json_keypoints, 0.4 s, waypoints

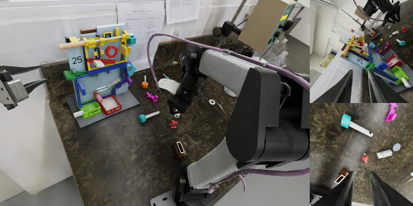R 261 -317 129, 12 -2 -99, 58 -81 8, 28. L 367 71 267, 32 -95 -2, -53 -16 -83, 28. Camera -34 6 597, 54 -41 -74, -41 -89 20
{"right": {"points": [246.2, -314.9, 248.2, 247.0, -297.1, 127.1, 274.8, -336.4, 131.1]}, "left": {"points": [327.8, 184.0, 269.4, 353.9, 66.6, 246.9, 379.4, 74.4, 286.8]}}

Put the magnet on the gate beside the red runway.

{"right": {"points": [259.8, -345.3, 196.1, 245.8, -325.4, 76.0, 276.5, -363.6, 76.1]}, "left": {"points": [327.6, 184.0, 269.1, 353.7, 66.5, 246.7, 379.2, 74.4, 286.4]}}
